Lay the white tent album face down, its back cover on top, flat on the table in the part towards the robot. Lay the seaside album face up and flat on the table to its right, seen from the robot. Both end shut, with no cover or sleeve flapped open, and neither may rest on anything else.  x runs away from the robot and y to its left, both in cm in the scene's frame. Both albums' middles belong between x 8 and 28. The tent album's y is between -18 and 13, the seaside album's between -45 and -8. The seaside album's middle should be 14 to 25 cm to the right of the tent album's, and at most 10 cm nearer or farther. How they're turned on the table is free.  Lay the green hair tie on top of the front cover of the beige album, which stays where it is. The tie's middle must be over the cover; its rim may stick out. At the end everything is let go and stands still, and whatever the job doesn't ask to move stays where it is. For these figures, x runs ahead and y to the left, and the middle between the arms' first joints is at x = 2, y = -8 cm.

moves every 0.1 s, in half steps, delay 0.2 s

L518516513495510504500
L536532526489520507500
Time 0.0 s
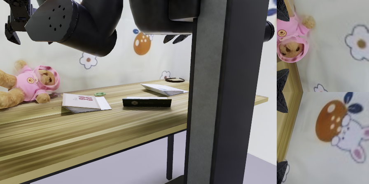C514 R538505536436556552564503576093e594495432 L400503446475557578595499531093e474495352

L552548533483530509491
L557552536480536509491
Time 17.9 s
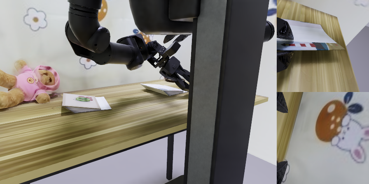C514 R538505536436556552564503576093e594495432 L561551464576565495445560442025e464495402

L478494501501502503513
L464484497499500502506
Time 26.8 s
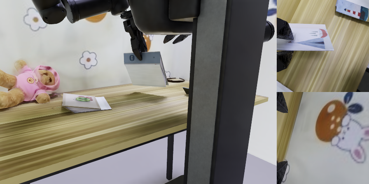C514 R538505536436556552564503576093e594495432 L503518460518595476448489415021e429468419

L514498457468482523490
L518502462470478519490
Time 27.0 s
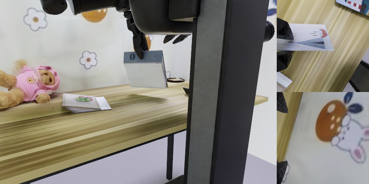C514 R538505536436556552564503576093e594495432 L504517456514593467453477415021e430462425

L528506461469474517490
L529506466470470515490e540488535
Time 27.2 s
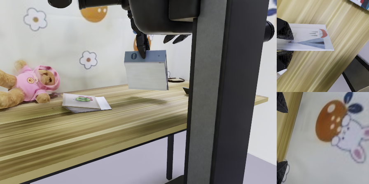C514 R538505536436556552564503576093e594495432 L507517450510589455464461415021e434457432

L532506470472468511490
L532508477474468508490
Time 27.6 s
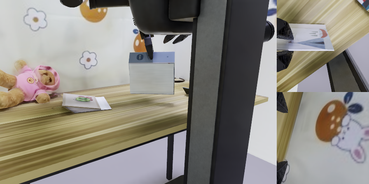C514 R538505536436556552564503576093e594495432 L512517444514580442484444419021e441456437

L533506484480470502490e514508504
L527504493483470501490
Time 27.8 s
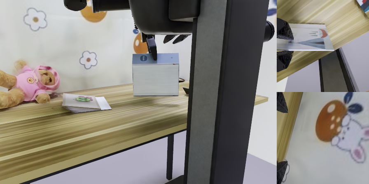C514 R538505536436556552564503576093e594495432 L517519441522573436496435424021e444459438

L527504493485470498490
L528504491485472498490
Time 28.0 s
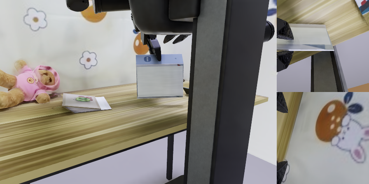C514 R538505536436556552564503576093e594495432 L520519440529570434505431428021e445461437

L526504492485472498490e493482508
L524504498489470498490e486468512
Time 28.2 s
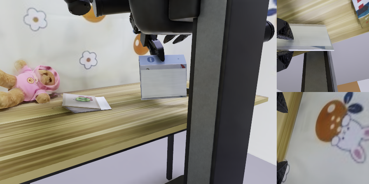C514 R538505536436556552564503576093e594495432 L523519438536566433511426433021e446463436

L526500504489466498490e483478506
L526500506488464497490
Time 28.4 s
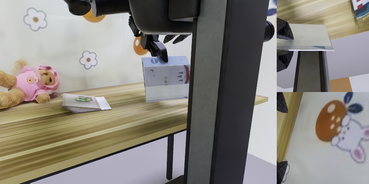C514 R538505536436556552564503576093e594495432 L526520437541563434515424437021e445462437

L525502508487464495490
L522506506487468495490
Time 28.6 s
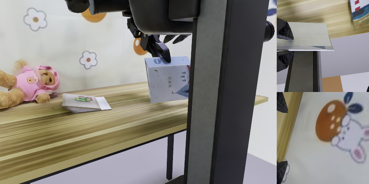C514 R538505536436556552564503576093e594495432 L529520437549560437522421442021e444461436

L514514508490474497490e486516480
L507518511492480498490
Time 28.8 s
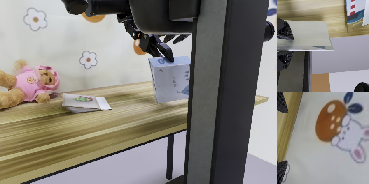C514 R538505536436556552564503576093e594495432 L531520437557556440526418448021e442463434

L495526520494486499490
L491526523494490499490
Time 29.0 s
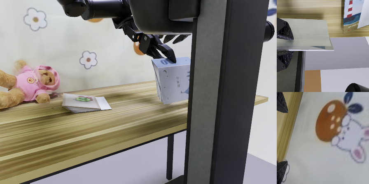C514 R538505536436556552564503576093e594495432 L532522439562554443529417452021e441465432

L483526525497494501490e489470514
L478524529e489460522
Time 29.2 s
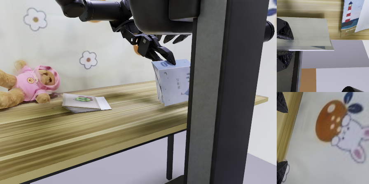C514 R538505536436556552564503576093e594495432 L532524441565552444529416455021e441464432

L471520525
L478516522
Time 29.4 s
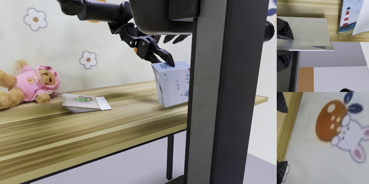C514 R538505536436556552564503576093e594495432 L531526444566551445529415456021e440461434

L490506513
L494504506e499486506
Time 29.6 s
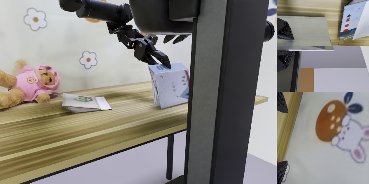C514 R538505536436556552564503576093e594495432 L528527446565552445530415456021e440459435

L499502502e499490506
L496504502
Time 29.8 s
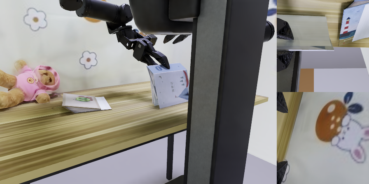C514 R538505536436556552564503576093e594495432 L528527446565552445530415456021e440458436

hold
hold
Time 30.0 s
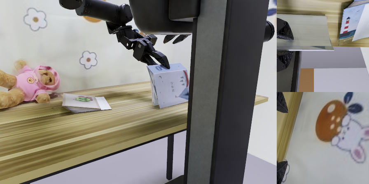C514 R538505536436556552564503576093e594495432 L528528446565552445530416456021e439458436

hold
L499500502500500500514
L500498500500500500507
L497504505502500501516
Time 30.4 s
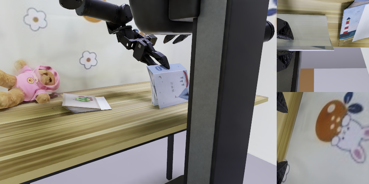C514 R538505536436556552564503576093e594495432 L528528446565552445530416456021e439458436

L491510511505500503512
L484526523509500508521e499482509
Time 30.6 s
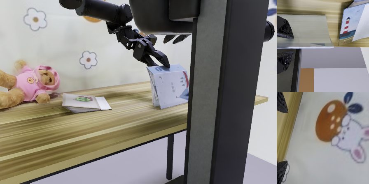C514 R538505536436556552564503576093e594495432 L528527446565552445530416456028e439457436

L478538529511500509516e503482511
L475548530510500511519
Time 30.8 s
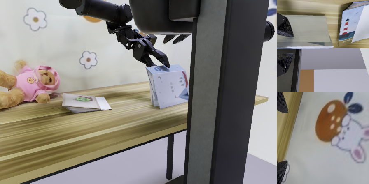C514 R538505536436556552564503576093e594495432 L527529449565555447531417453039e440456437

L477552526509500508512
L482552522509500508507
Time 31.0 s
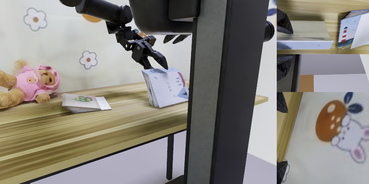C514 R538505536436556552564503576093e594495432 L525534452563559449534421450050e440455438

L482554519508500507500
L485556517508500507500
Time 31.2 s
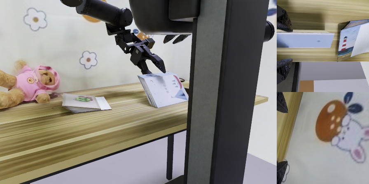C514 R538505536436556552564503576093e594495432 L523538454561562451536423448056e441455438

L486556515508500507500
L484546519506500506500e515524495
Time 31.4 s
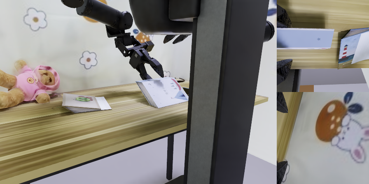C514 R538505536436556552564503576093e594495432 L521544457560565453538426445057e442457438

L481536521e515522495
L481514533502498501500
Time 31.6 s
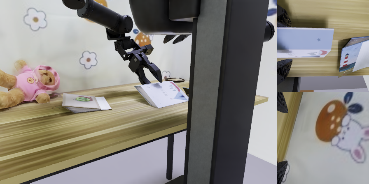C514 R538505536436556552564503576093e594495432 L519549459558568455539428442057e444459438

L474500543
L470468543
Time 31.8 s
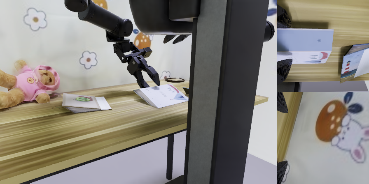C514 R538505536436556552564503576093e594495432 L518551462558568455539428443057e445459438

L470444538
L476428532
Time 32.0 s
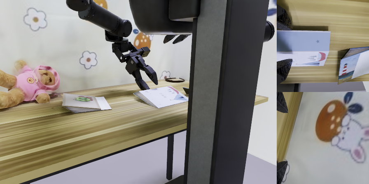C514 R538505536436556552564503576093e594495432 L515549466558568455540428442057e445457439

L480426525e480472502
L489456514e488490497
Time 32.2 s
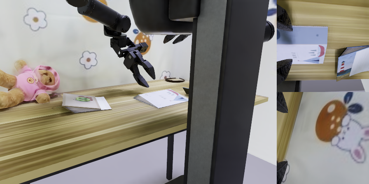C514 R538505536436556552564503576093e594495432 L513541469558568455540429442057e444453441

L500484507
hold
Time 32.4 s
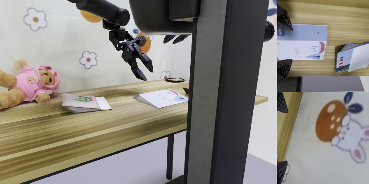C514 R538505536436556552564503576093e594495432 L512536471558569456540429442057e443452441

L496502500
L496502500
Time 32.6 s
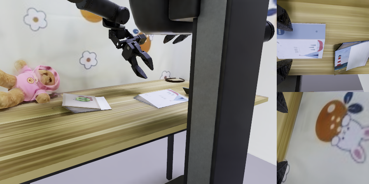C514 R538505536436556552564503576093e594495432 L512535471558568456540429442057e442451441

L496502500
L497502501
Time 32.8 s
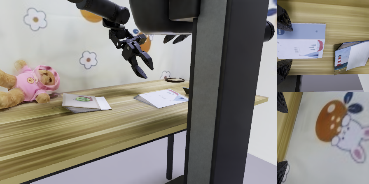C514 R538505536436556552564503576093e594495432 L512535471558568456540429442057e442451441

L497502501
L497502501
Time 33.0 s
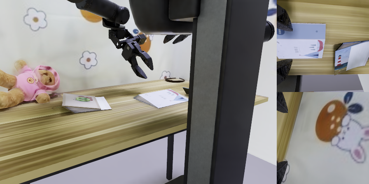C514 R538505536436556552564503576093e594495432 L512535471558568456540429442057e442451441

L497502501
L497502501
